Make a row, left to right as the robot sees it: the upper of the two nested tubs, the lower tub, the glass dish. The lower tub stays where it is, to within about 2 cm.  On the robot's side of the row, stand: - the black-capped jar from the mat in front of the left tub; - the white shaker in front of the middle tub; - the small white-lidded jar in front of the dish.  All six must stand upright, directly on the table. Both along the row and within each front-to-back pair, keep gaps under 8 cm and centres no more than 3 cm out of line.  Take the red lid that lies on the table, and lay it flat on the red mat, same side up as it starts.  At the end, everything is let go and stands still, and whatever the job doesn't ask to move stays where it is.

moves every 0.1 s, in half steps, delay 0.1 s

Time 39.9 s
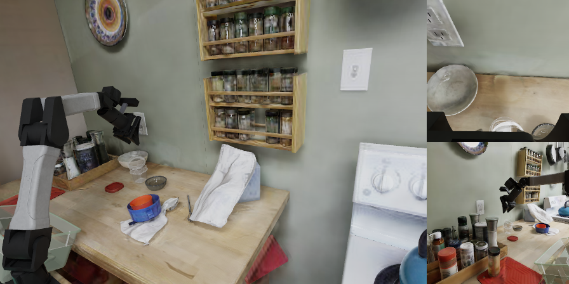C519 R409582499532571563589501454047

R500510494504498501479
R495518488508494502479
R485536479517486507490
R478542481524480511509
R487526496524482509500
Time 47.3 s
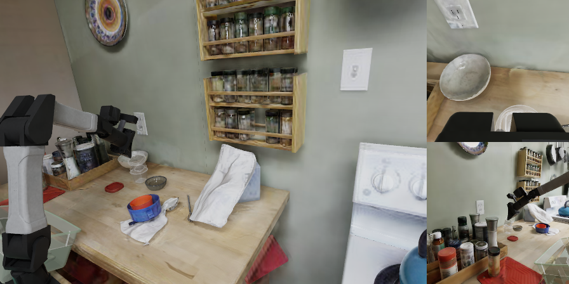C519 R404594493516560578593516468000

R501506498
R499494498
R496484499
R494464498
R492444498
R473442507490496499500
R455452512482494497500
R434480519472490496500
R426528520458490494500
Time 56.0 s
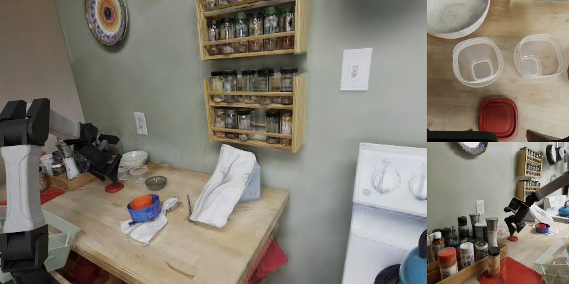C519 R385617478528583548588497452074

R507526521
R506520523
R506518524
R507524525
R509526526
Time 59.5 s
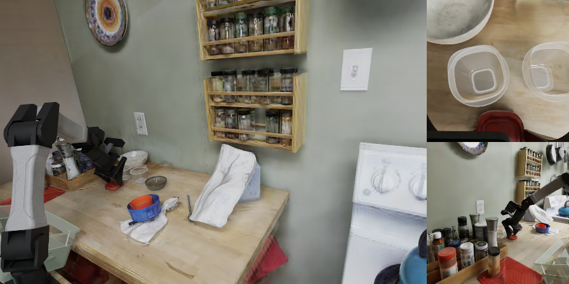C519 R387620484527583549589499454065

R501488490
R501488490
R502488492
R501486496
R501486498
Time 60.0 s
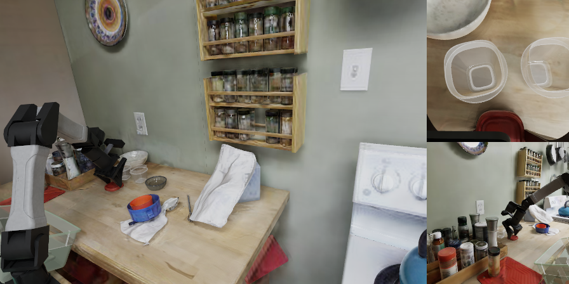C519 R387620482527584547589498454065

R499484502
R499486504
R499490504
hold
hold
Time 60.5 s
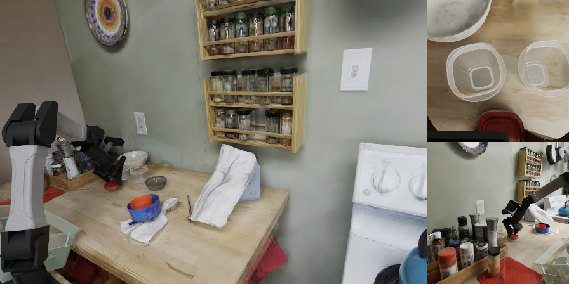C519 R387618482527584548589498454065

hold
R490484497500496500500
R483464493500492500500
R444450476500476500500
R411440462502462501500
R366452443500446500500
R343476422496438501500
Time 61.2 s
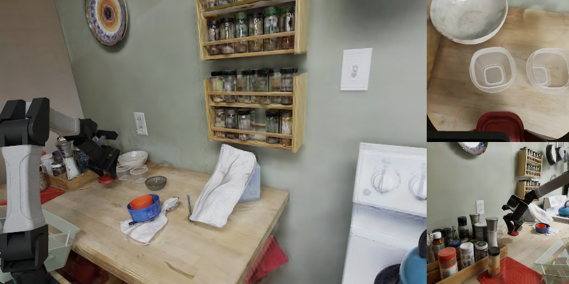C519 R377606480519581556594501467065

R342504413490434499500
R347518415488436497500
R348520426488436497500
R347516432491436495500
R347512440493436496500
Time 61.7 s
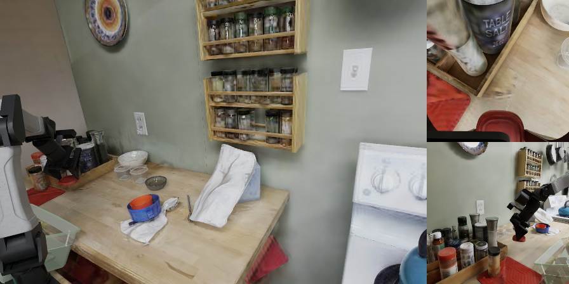C519 R343604466494582557599500510065

R349510447495438496500
R365508462497444497500
R381518472495450496500
R415534476491462493500
R440542477490472491500
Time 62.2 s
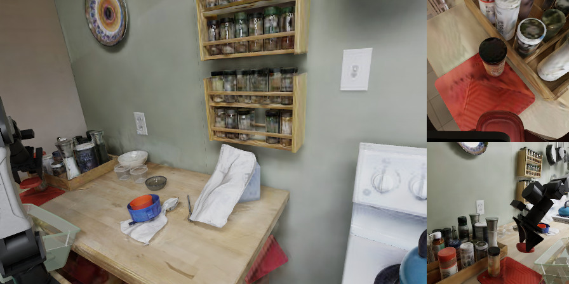C519 R314599459471580553588501547065

R470542481488484490500
R485540485490490491500
R496538491492496491500
R498538491491498493500
R498538491491498493500
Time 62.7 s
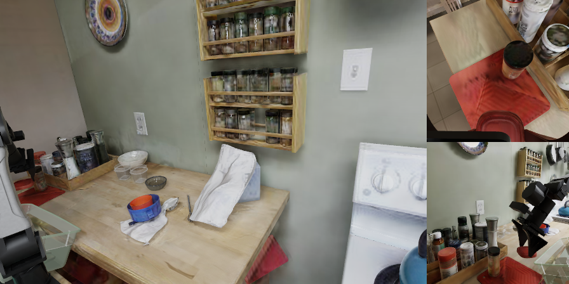C519 R312600458470581551586500551065

R498538491491498493500
R498534491493498494500
R498522493495498495500
R499508496
hold
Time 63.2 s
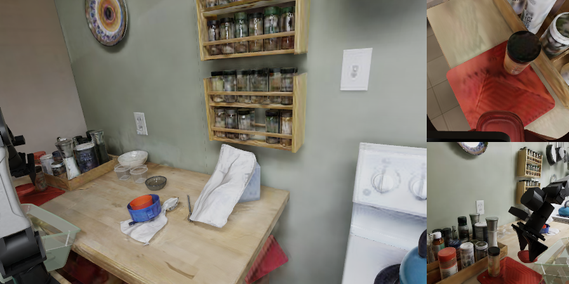C519 R312604457472584547586500552065

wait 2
R491520510
R482540518
R475556522
R472554525503498503500
R472538525505498505500
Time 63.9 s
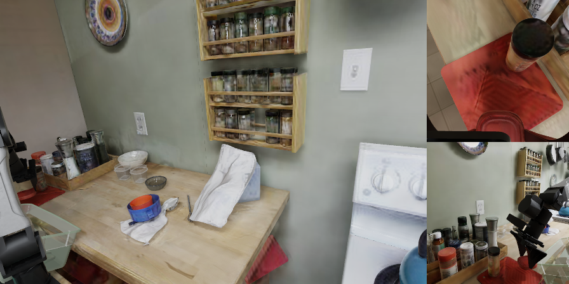C519 R311613458474586544585499552065

R473522528508498509500
R476516524508498509500
R479508521509500507500
R482508518507500506500
R485512515505500504500
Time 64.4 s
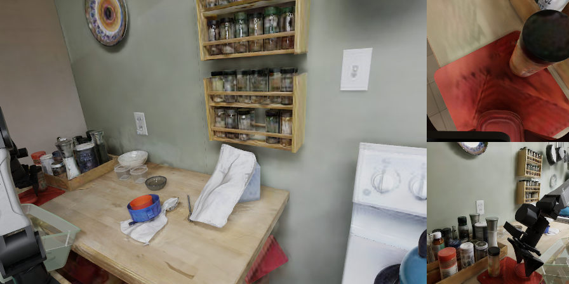C519 R308618460473585545585499553065

R488514513505500504500
R488516513505500504500
R488516511505500505500
R489512509505500505500
R492510506
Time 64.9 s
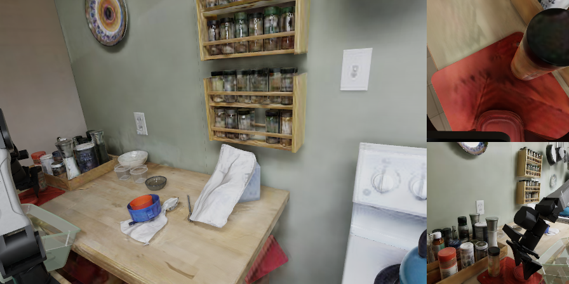C519 R307620462472584546585499553065

R495510503
R498510501
R500512500
R501510498
R500508500
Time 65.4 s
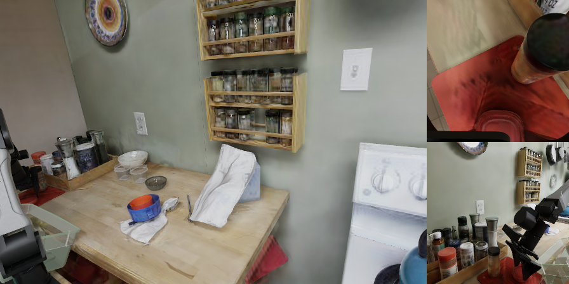C519 R307621462471583547585500553065

hold
hold
hold
hold
R500498500500500500514
R500498500500500500510
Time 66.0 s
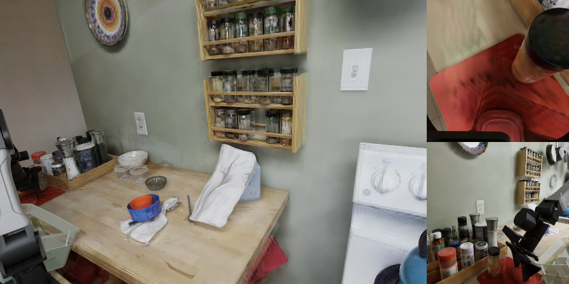C519 R307621462471583547585500553066

R501498498498500499508
hold
hold
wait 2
R501476498
R502452499
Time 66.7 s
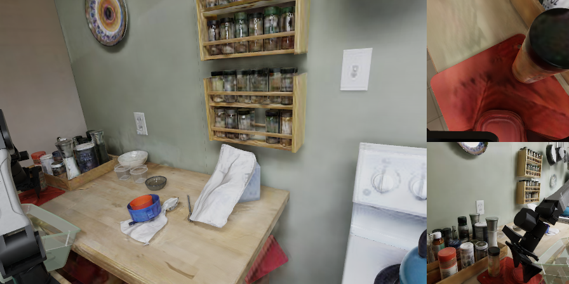C519 R307621462471584547585500553074

R500422506506502502500
R500398515511502505500
R508378538527506516494
R514356560541510524494
R517356573548512528500
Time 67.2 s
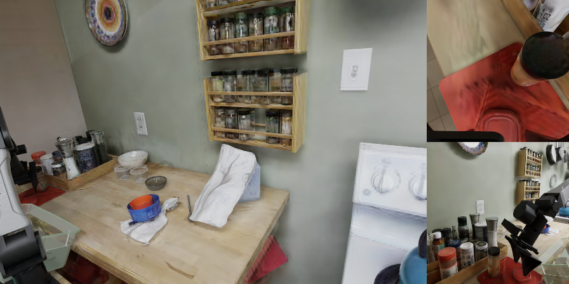C519 R306607465467578553586501552067

R521370581551512527500
R520402568542510520500
R516428552534508514500
R512446532524506509500
R509454521519504507500
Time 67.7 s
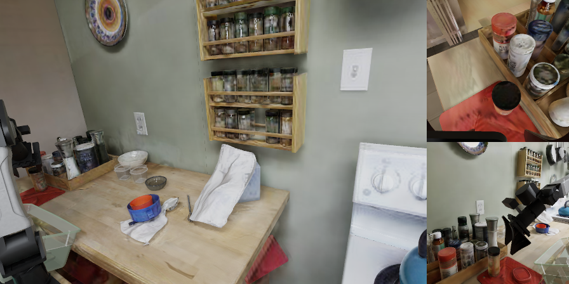C519 R308597475463565567588501548068

R509458513515504506500
R511458512513502504500
R512460510512502503500
R512460508512502503500
R510464507512504503500
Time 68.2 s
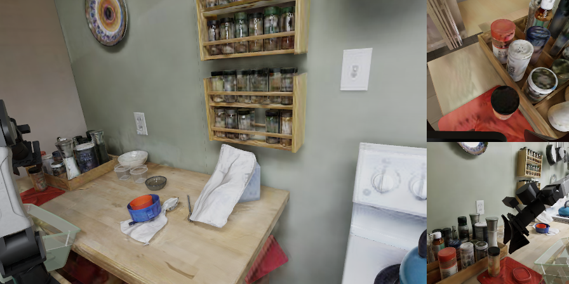C519 R308595476462562568588501548068

R507474506508502502500
R503490505
R502506501
R502510499
R501510498
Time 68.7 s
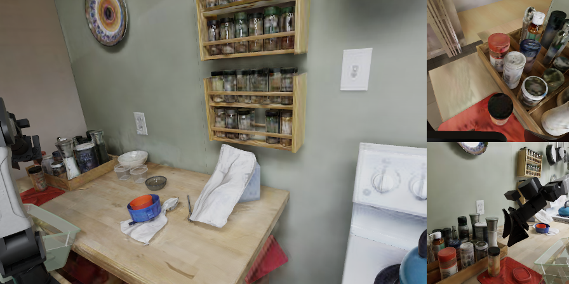C519 R309590477462559572588500547068

R501510498
R501510498
R501510498
R501510498
R501508498
R501508498
R501508498
R501508498
R501508498
R501508498
R500508500
R500506500
R498506499
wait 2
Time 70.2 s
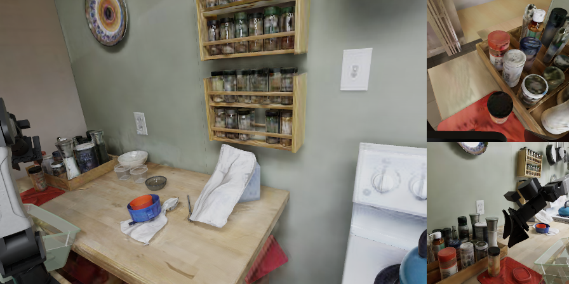C519 R309591476463560571588500547068

hold
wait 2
R491512518
R482526532
R475532545
R476522547
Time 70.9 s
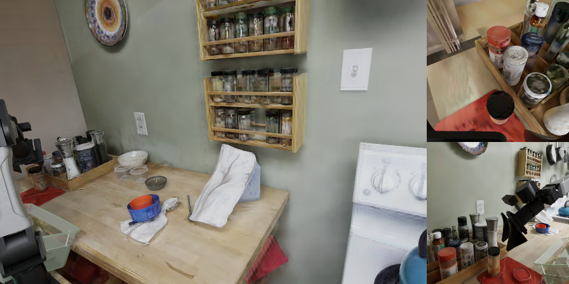C519 R308598479464563569588499547068

R477504545507500506500
R477488543510500507500
R478480540512500508500
R481478532512500508500
R484482529510500507500
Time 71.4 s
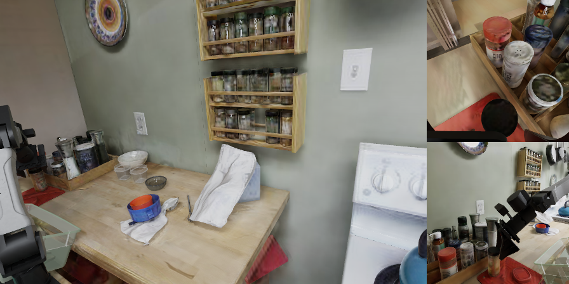C519 R306603484465563569589499546068

R484484529509500507500
R481484530509498507500
R483484531509498507500
R486486527509500507500
R487484523509500505500
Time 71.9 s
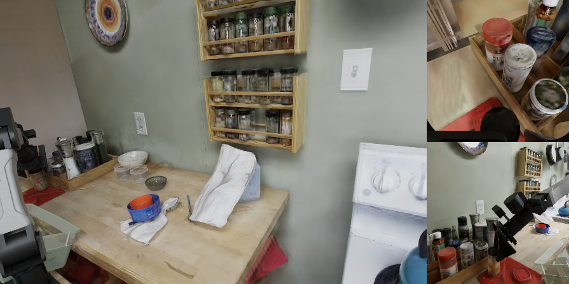C519 R305604486465563569589499546068

R488480520509500505500
R489476518509498507500
R487474515509498507500
R487474515509498507500
R489474516509498507500
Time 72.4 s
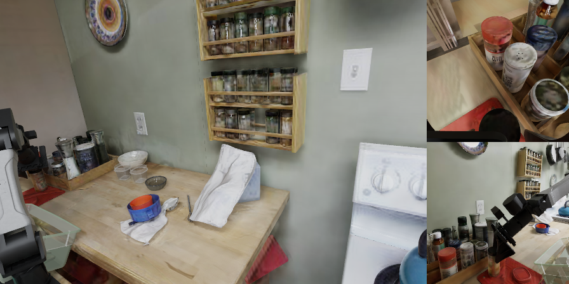C519 R304605487465563569589499546068

R489476516509500505500
R493484510507500504500
R498492506
hold
R502504499
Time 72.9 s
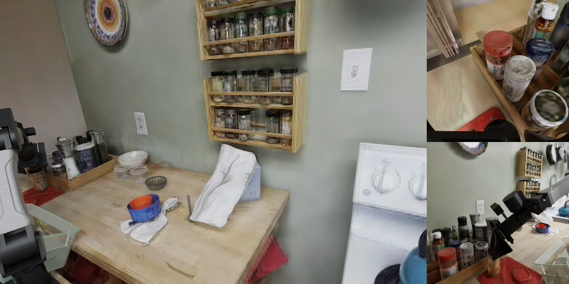C519 R303601489463559572589500546068

R503504497
R503504497
R503504497
R503504497
R501504496
R501504496
R503506497
R501504496
R501504496
R501504496
R501504498
R501500498
hold
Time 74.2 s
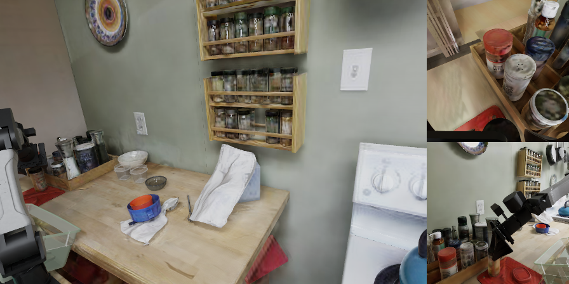C519 R303602489463559572589500546068

hold
R500498500500500500466
R500498500500500500466
R500498500500500500479
R500498500500500500490
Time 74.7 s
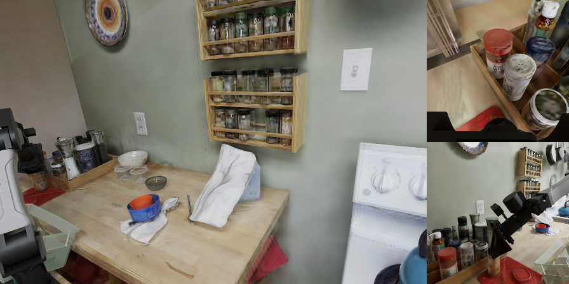C519 R303602489463559571589500546044

R500498500500500500490
R500498500500500500490
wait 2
R500476500
R500456500
R519428485
R535400472502504501490
R555396461505506504490
R568396457509508507490
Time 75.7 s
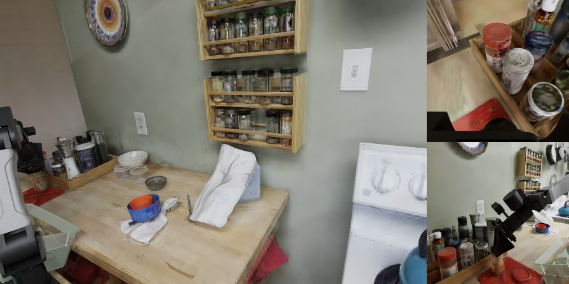C519 R307598484465564569589499546044

R577414455510510507490
R556440470509508505490
R554460472507508504490
R556466472507508504490
R571464464509508505490
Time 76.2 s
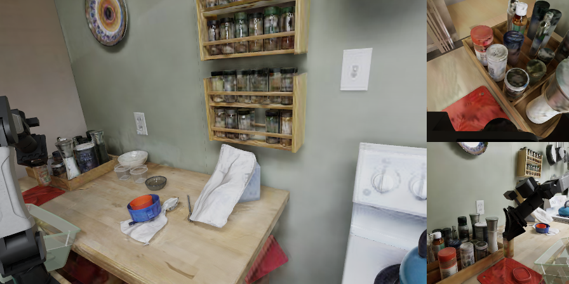C519 R322593474469565569591499541044

R555452482512508508490
R556446493516508509490
R556448499518506509490
R571460491515506506490
R554462499515504506490
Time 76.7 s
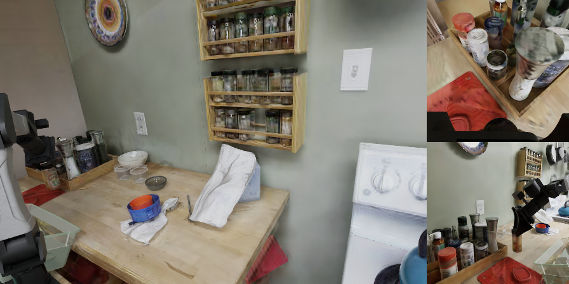C519 R337592469474565571594500535044

R554462515515504506490
R555462526517504507490
R567466529517504507490
R553466525517502505490
R553464534517502505490
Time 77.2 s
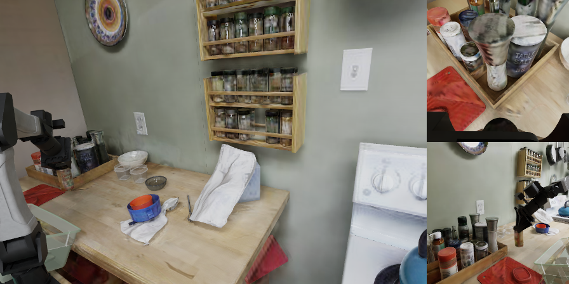C519 R351593470478566572596500529044

R550462543517500505490
R558464552517500505490
R547464549518500503490
R547470555518502503490
R547474563516500502490
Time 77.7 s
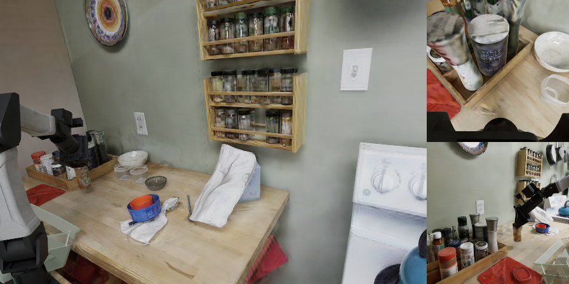C519 R364593474482565574597500524044

R555476572516500502490
R544470564518500503490
R539480559518500501490
R526490553518498501490
R520498554518496501490
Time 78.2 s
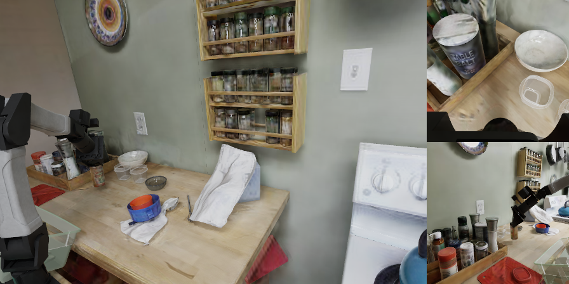C519 R374597481483565574598501521044

R519500551516498502490
R522492546516500501490
R512490539516498501490
R503490534516496501490
R496492530516496501490
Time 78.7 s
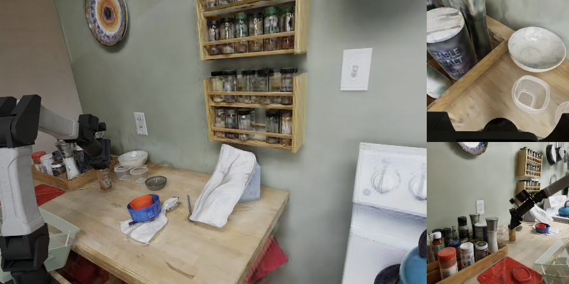C519 R377601484483564575598501521044

R497500526515496500490
R498506520510498501490
R496510520510498501490
R496506520510498501490
R499498518510498501490
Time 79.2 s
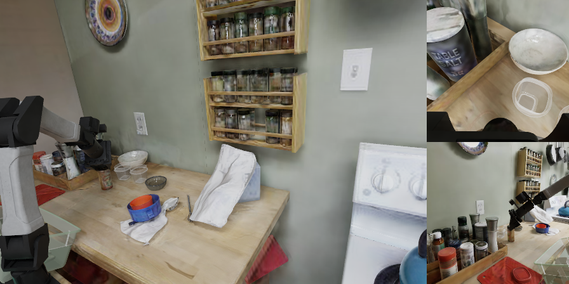C519 R377603485483562576598501521044

R498498516508498500490
R498498514506498500490
R498498514506498500490
R498498514506498500490
R499498512
